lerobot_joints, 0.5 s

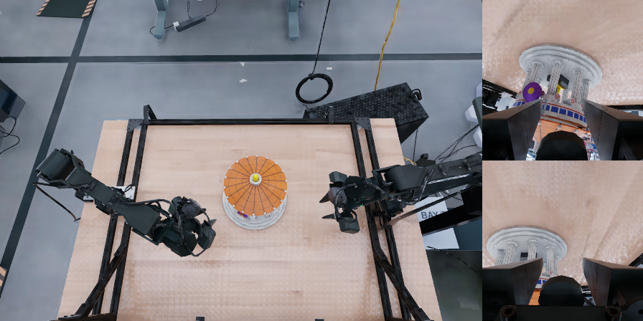R joints 9 44 35 -43 0 8, -35 -236 151, -9 60 -80, -100 -5 8, 47. L joints -28 84 51 -31 -39 -68, -56 129 138, 40 -59 -70, 69 70 -20, 47. Camera -265 1 1040, 41 3 -91, 1 -100 -2
{"right_j1.pos": 9.0, "right_j2.pos": 44.3, "right_j3.pos": 34.6, "right_j4.pos": -42.8, "right_j5.pos": 0.4, "right_j6.pos": 8.1, "right_grip.pos": 59, "left_j1.pos": -28.1, "left_j2.pos": 83.9, "left_j3.pos": 50.6, "left_j4.pos": -30.9, "left_j5.pos": -39.1, "left_j6.pos": -68.0, "left_grip.pos": 58}

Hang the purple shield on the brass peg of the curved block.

{"done": true}
